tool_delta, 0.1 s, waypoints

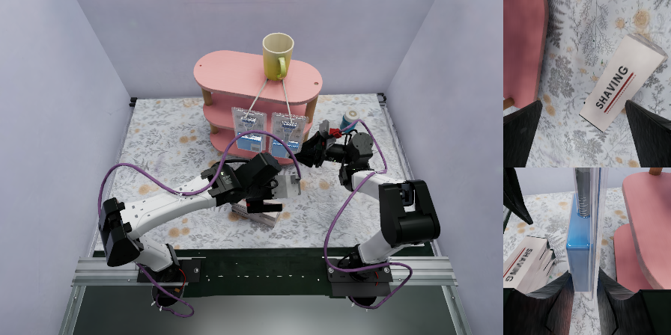R 115 741 491, -98 -5 17, 17 0 98, 20. L 12 758 379, 45 79 41, 7 42 -90, 90. Camera 949, -2 86 51, 100 2 0

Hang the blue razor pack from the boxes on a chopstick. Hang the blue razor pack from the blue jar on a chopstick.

R500500500500500499488 L475515498480481517501
